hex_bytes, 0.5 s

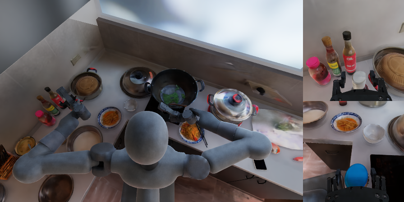R 29 997 457, -80 55 24, 29 0 96, 70. L -570 917 554, -73 37 57, 62 0 79, 58. Camera 1145, 1 86 51, 100 -1 0

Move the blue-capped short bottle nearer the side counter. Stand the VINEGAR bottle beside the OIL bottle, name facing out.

82880476C80080080000082F7FB7698008008002A2
